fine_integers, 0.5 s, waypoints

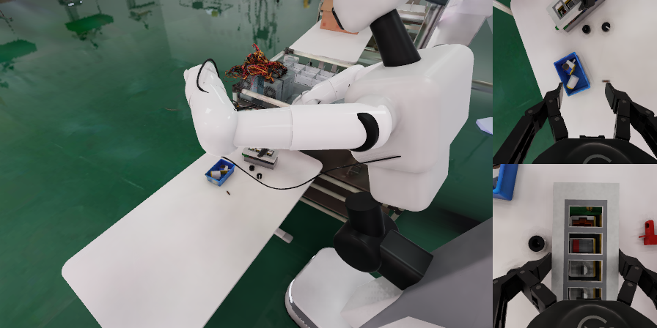R 531 -64 66, 43 19 -88, 38 -92 -1, 81. L 484 194 305, 22 -36 -91, -93 20 -30, 60. Camera -136 689 997, 50 -49 -71, -69 -72 0
53143,-6391,6552,-28955,-5718,-7259,8058,48403,19415,30519,18424,-23904,6652,5950

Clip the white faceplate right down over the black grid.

52907,-6360,4981,-28953,-5767,-7217,6430,48388,19408,30505,18449,-23899,6652,5977
